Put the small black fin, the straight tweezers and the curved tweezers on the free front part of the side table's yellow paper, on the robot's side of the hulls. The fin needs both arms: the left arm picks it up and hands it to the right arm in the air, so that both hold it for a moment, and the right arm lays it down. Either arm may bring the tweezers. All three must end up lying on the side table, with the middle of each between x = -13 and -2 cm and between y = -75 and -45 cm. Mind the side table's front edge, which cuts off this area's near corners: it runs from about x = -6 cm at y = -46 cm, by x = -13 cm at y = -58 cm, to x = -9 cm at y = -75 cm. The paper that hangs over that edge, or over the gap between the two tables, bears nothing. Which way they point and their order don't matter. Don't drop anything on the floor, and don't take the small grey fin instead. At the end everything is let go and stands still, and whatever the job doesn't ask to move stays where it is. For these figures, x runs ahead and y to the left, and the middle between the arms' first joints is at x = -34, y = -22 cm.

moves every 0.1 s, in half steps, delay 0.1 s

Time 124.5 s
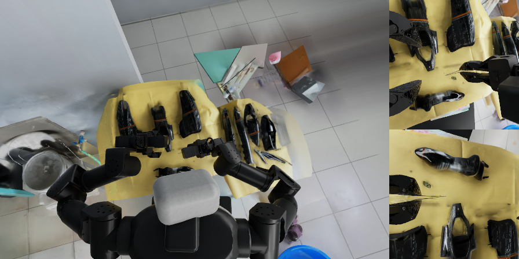C571 R490794322452587515477472593008e586739261 L459764322535591521502522402066e380726261

R500492508496502508493e497510486
R507492512494504508493e495514478
R513488515494506510493e495518472
R521488519495506514493e494520464
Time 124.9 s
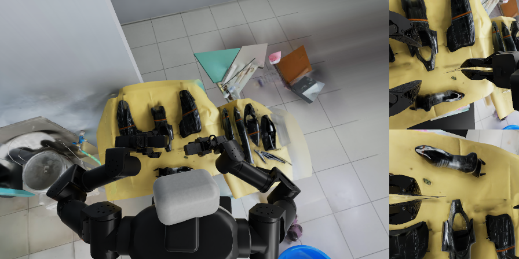C571 R491791325447584514480472594008e585742257 L459764322535591521502522402066e380726261

R535490522493508514493e496522458
R551494522493512514493e494522452
R563498521493514514493e495522444
R583508514491516512493e495520440
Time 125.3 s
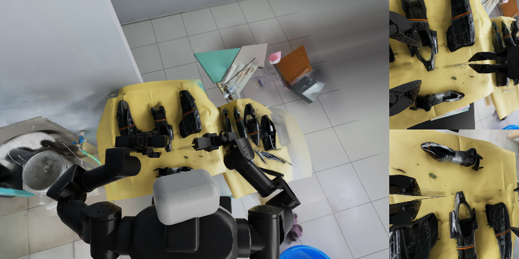C571 R499789329440578514489474596008e584745248 L459764322535591521502522402066e380726261

R598514507491516512493e495518434
R616522499490518510493e497516428
R631532486490520506492e496512424
R643538471490520504493e498508422
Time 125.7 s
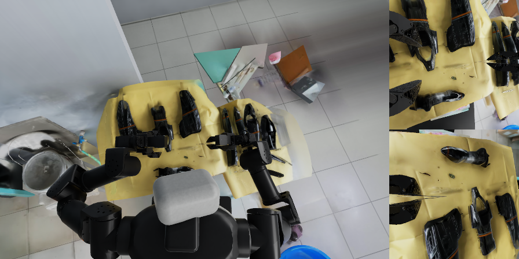C571 R522791330436575517500479598008e583748235 L459764322535591521502522402066e380726261

R650542455490522502492e498502420
R655544441490522500492e498498420
R655542425490520496492e496494422
R652540413488520495492e496490424
